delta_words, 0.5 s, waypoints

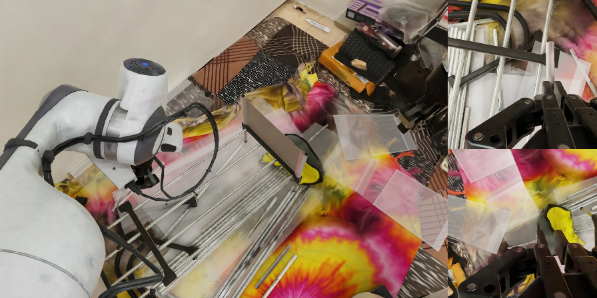R 382 509 305, 1 100 -1, -90 1 -43, 16. L -219 676 231, -26 92 -30, -74 1 67, 7. Camera 890, 0 90 44, 100 0 0

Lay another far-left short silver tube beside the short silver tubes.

R right 0 open 1 L right 187 up 18 near 81 ccw 1 close 7
